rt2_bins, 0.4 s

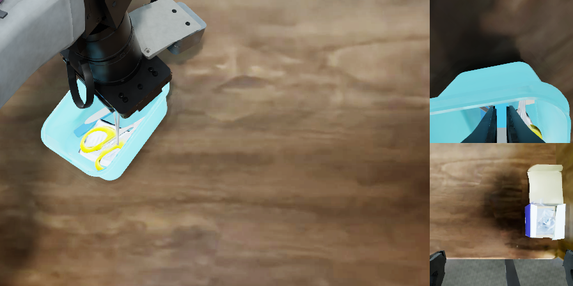R 275 -260 309, 47 -2 -88, -1 -100 2, 90. L 413 151 48, -1 3 -100, -71 -71 -2, 7. Camera 148 -2 700, 30 8 -95, 2 -100 -8

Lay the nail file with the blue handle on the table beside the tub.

0 128 128 128 128 128 128 0 127 128 176 129 129 128 250
